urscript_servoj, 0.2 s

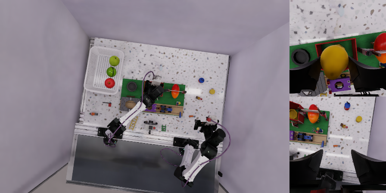R joints -27 48 62 -61 -27 -25, 207 -337 237, 74 11 -66, 14 -99 -1, 84. L joints -41 115 96 -38 -21 -28, 396 14 114, 62 -6 -78, -12 -99 -2, 73. Camera 274 52 1429, 4 1 -100, 13 -99 -1
servoj([-0.4751, 0.8356, 1.0807, -1.0685, -0.4676, -0.4296]) # right
rq_move(9) # right
servoj([-0.7231, 2.0126, 1.6746, -0.6557, -0.3735, -0.4889]) # left
rq_move(40) # left

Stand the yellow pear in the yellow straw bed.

rq_move(10) # right
servoj([-0.7308, 2.0004, 1.6580, -0.6331, -0.3610, -0.4784]) # left
rq_move(72) # left
